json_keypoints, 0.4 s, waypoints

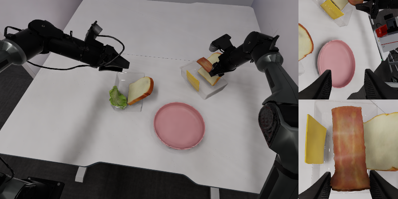R 535 -254 141, 37 20 -91, 66 -75 10, 46. L 377 92 273, 20 -81 -55, -32 -59 74, 39. Camera 6 -50 674, 54 8 -84, 15 -99 0
{"right": {"points": [491.1, -278.3, 249.8, 513.4, -229.0, 137.6, 557.0, -278.8, 144.1]}, "left": {"points": [353.5, 189.1, 339.1, 368.0, 74.7, 294.6, 386.8, 109.4, 250.7]}}

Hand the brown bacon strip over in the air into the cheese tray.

{"right": {"points": [502.1, -265.4, 201.0, 512.6, -225.4, 85.6, 545.0, -264.1, 86.1]}, "left": {"points": [354.0, 190.3, 338.3, 368.2, 75.4, 294.9, 387.4, 110.4, 249.9]}}
